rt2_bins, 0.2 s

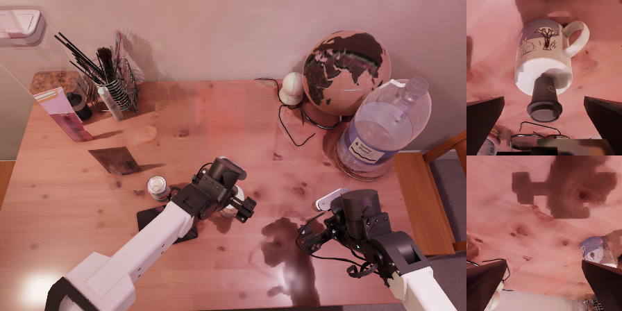R 315 -206 165, 43 22 -88, -44 90 0, 87. L 401 3 116, 38 -28 -88, 59 80 1, 87. Camera 150 6 865, 43 -2 -90, -2 -100 1

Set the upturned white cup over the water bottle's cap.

0 128 128 128 128 128 128 0 115 138 157 128 127 128 0
